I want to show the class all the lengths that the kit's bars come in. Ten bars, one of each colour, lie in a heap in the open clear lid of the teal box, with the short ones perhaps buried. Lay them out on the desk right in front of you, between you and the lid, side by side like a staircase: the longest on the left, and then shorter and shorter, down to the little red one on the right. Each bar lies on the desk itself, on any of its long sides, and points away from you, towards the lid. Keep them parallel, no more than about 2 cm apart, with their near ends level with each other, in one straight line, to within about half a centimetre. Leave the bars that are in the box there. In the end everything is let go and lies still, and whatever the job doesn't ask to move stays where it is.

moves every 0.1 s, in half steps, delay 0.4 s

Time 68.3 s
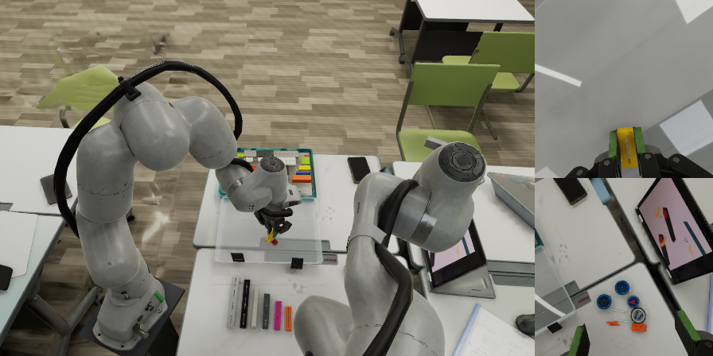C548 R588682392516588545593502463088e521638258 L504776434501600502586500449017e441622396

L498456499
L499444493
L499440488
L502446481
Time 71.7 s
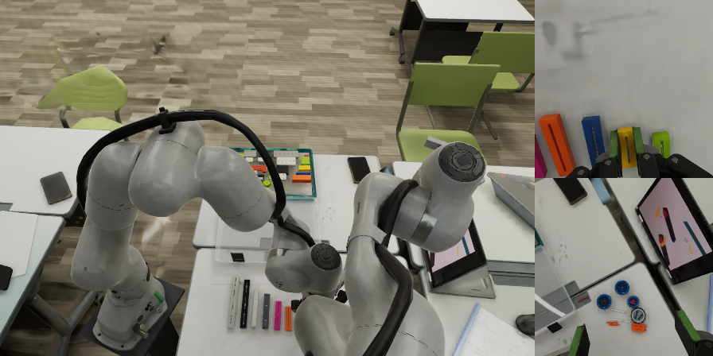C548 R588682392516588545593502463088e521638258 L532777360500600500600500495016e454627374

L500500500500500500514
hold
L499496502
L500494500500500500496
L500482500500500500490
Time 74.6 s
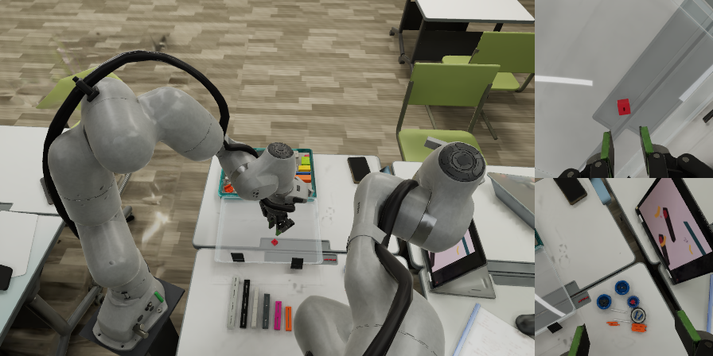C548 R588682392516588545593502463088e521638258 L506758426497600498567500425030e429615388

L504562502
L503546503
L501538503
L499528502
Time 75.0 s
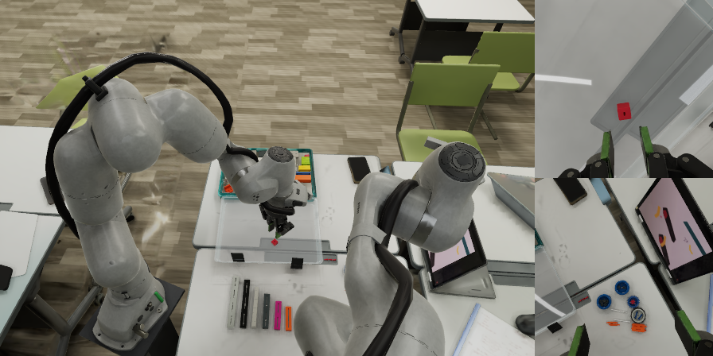C548 R588682392516588545593502463088e521638258 L506764425497600497567500426030e432616390

L501522503
L501510503
L501504503
L499498502500500500470
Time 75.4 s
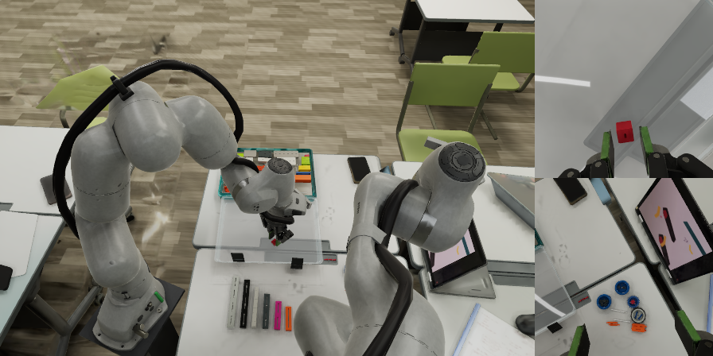C548 R588682392516588545593502463088e521638258 L506773425497600497567500425030e439620394

L499498502500500500470
L499498502500500500473
L500498500500502500483
L500486500500502500484
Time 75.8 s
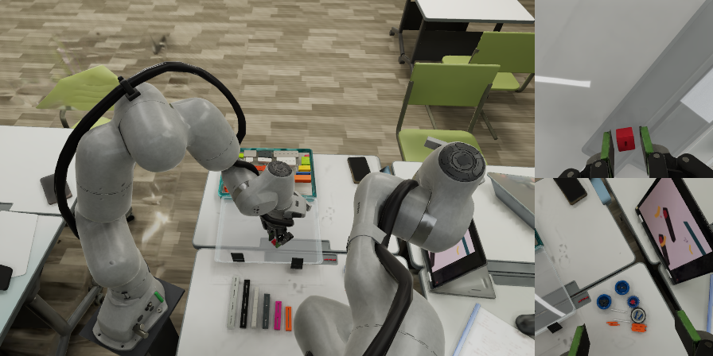C548 R588682392516588545593502463088e521638258 L506776425497600497567500425029e441621395

L500476500500500500484
L499450497
L501434494
L506430483
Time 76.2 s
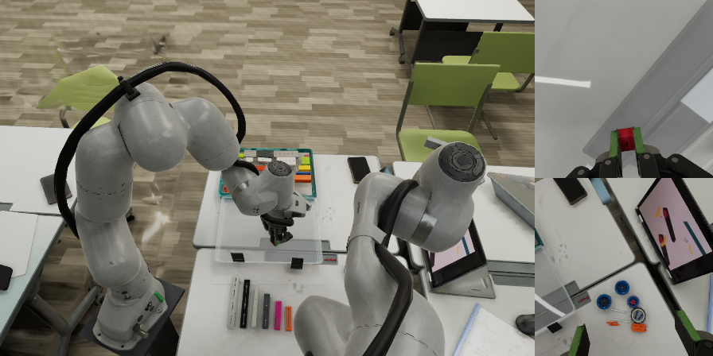C548 R588682392516588545593502463088e521638258 L506775425497600497566500425016e440621395

L511438474
L509472480
L503494493
L499506502
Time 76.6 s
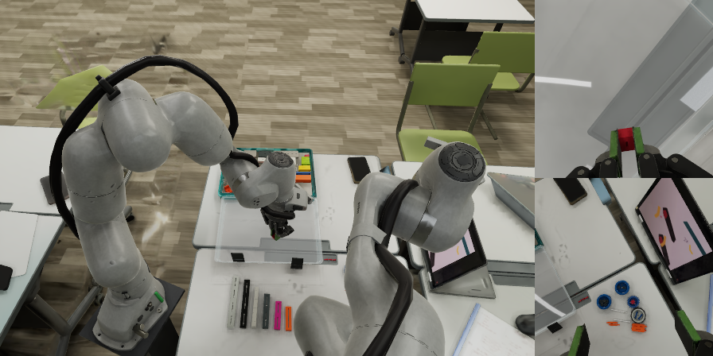C548 R588682392516588545593502463088e521638258 L507765425497600498566500425016e434617391

L502504501
hold
hold
hold
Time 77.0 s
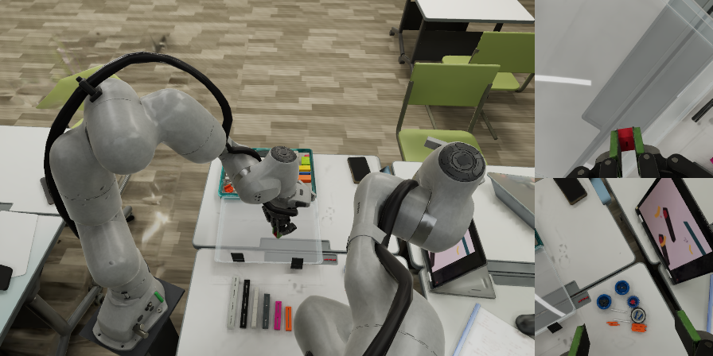C548 R588682392516588545593502463088e521638258 L508759422497600497566500425016e430615388

hold
L513500475499492502490
L528500451497484501490
L550500413497474503490
L561502398497466503490
L569502386496464505490
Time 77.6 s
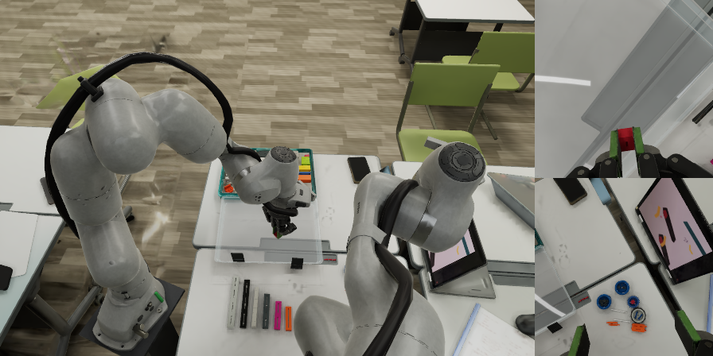C548 R588682392516588545593502463088e521638258 L508759422497600497567500426016e430615388

L570500384494462504490
L569500386494462504490
L569500386495462502490
L570504384495462502490
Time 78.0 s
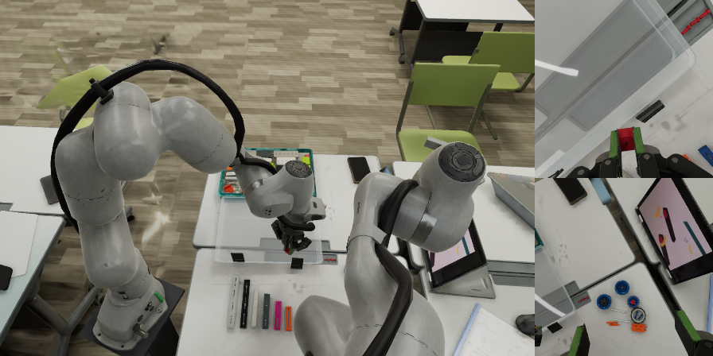C548 R588682392516588545593502463088e521638258 L518759404497600494581499441016e434616385

L569506386494462504490
L567514394496464505490
L565520400497466503490
L550538424497476501490
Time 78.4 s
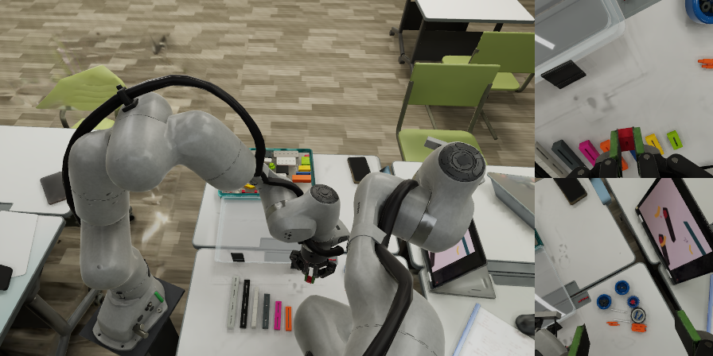C548 R588682392516588545593502463088e521638258 L533759379497599489594498466016e442620381

L536552444497486501490
L518560480499492502490
L511558496
L502542505
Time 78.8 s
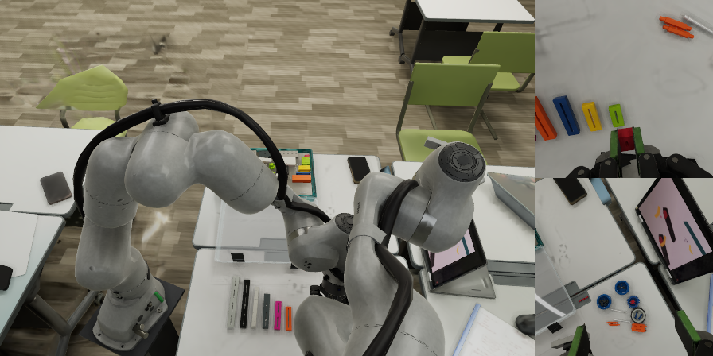C548 R588682392516588545593502463088e521638258 L545762357499599485600500490016e453626377

L503530503
L502512501
L501504503
L501502503
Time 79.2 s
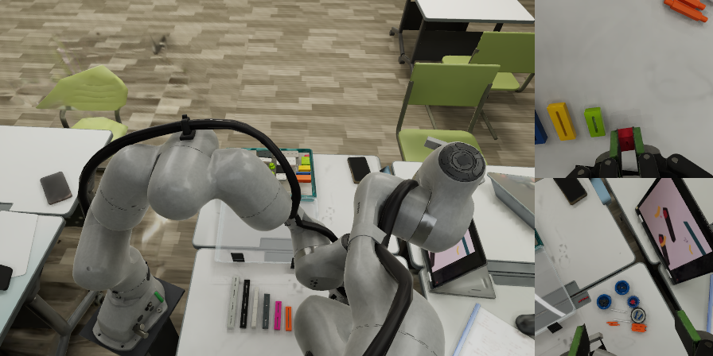C548 R588682392516588545593502463088e521638258 L549774352498599483600501495016e461633376

hold
L501500503503500499514
hold
L499498502
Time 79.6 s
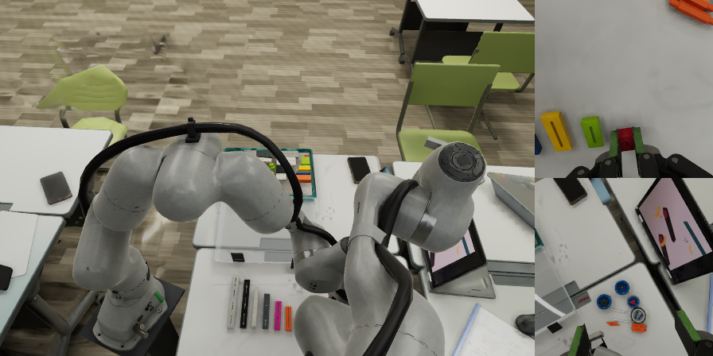C548 R588682392516588545593502463088e521638258 L549776352499599483600501495016e462635376

L499494502500500500496
L500480500500500500490
L498468499500500500492
L496448498
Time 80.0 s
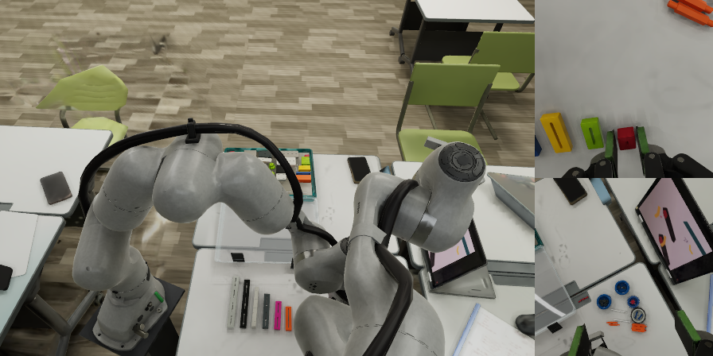C548 R588682392516588545593502463088e521638258 L549776352499599484600500495027e462634376

L496436500
L475420513502500501500
L452410524506500501500
L421414539509500500540
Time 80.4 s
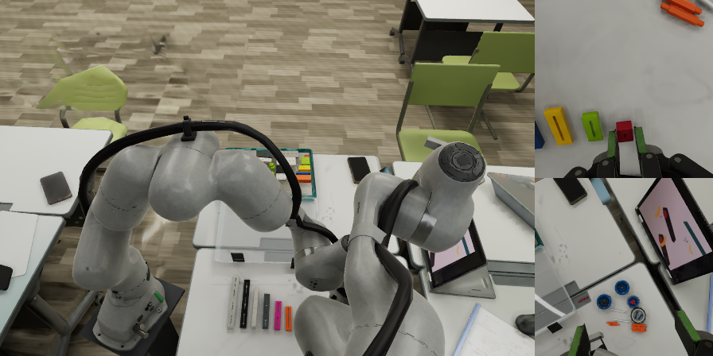C548 R588682392516588545593502463088e521638258 L549772352499599485600500495020e460632375

L409424547512500499540
L401440554512500499540
L400444556512500499540
L408452549511500500540
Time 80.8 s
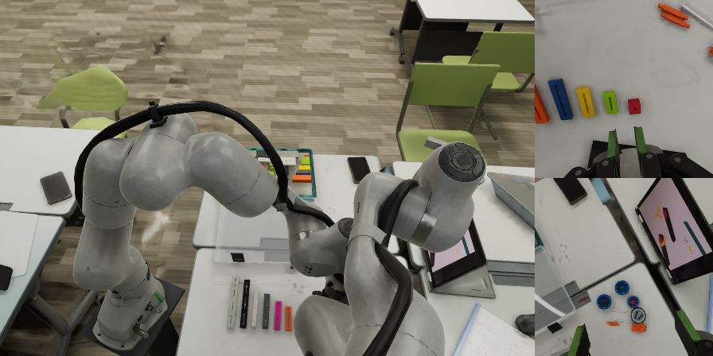C548 R588682392516588545593502463088e521638258 L543756356499599487600500495021e448623375

L416460546509500500536
L440472532506500501526
L453480527504500500517
L479490512502502501507
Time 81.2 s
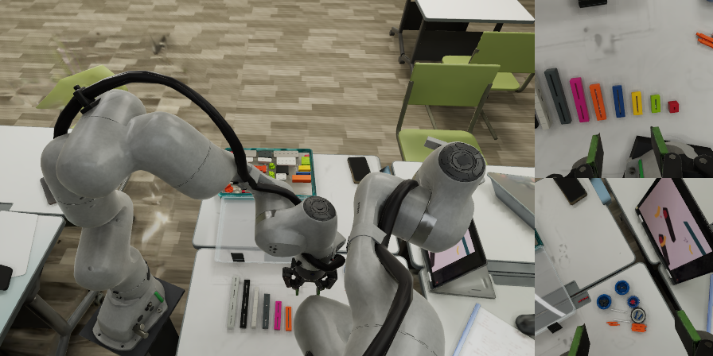C548 R588682392516588545593502463088e521638258 L524743366500600495600500495056e426613374

L491496505
hold
hold
hold
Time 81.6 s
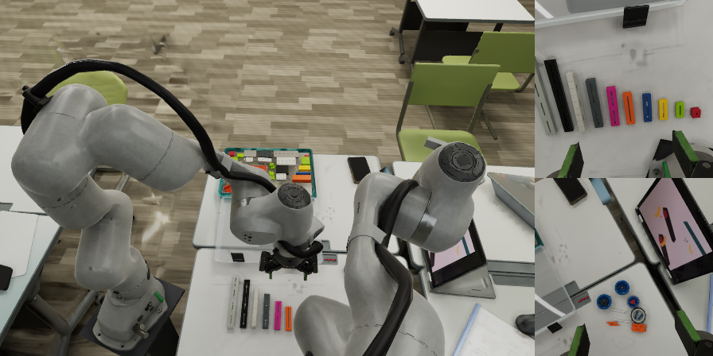C548 R588682392516588545593502463088e521638258 L513738372500600499600500495088e412610373

hold
hold
hold
hold
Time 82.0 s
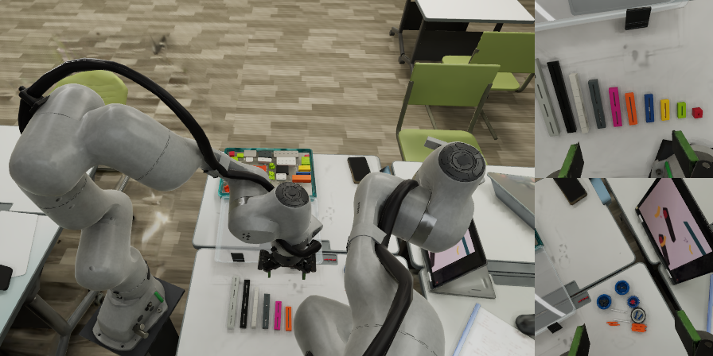C548 R588682392516588545593502463088e521638258 L512738373500600500600500495088e411610372

hold
hold
hold
hold
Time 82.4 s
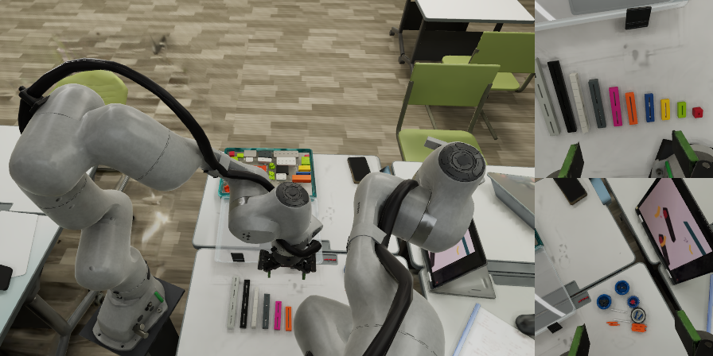C548 R588682392516588545593502463088e521638258 L512738373500600499600500495088e411610372

hold
hold
hold
hold
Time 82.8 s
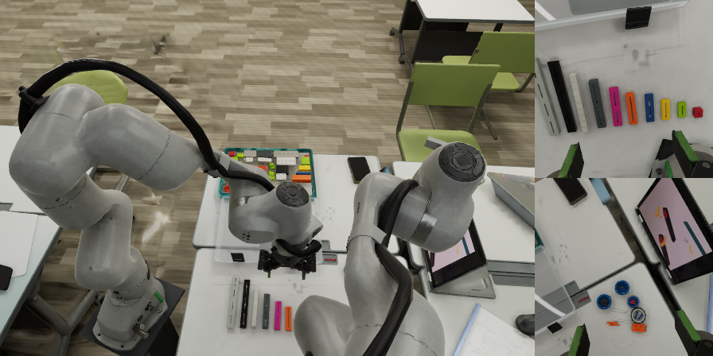C548 R588682392516588545593502463088e521638258 L512738373500600499600500495088e411610372

done
